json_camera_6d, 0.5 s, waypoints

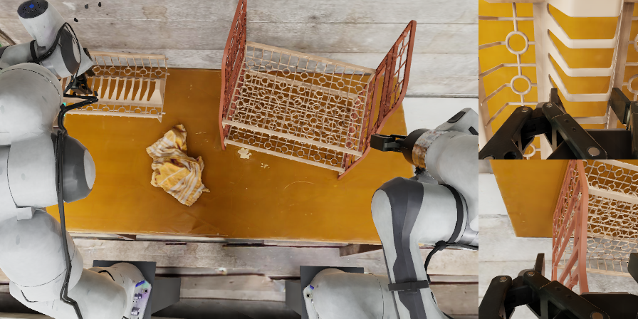R 359 -48 784, 2 -20 98, -100 -3 2, 88. L -482 -246 1101, -4 30 95, 4 -95 30, 59. Camera 1131, -1 -31 -95
{"right": {"position": [0.359, -0.048, 0.784], "rotation": [-0.028, 0.978, 0.205, -0.999, -0.032, 0.017], "gripper": 0.088}, "left": {"position": [-0.482, -0.246, 1.101], "rotation": [-0.999, -0.046, -0.027, 0.036, -0.953, 0.300], "gripper": 0.059}}

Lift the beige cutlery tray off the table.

{"right": {"position": [0.359, -0.048, 0.784], "rotation": [-0.028, 0.978, 0.205, -0.999, -0.032, 0.017], "gripper": 0.040}, "left": {"position": [-0.452, -0.195, 1.085], "rotation": [-0.970, -0.241, 0.037, 0.241, -0.925, 0.293], "gripper": 0.019}}
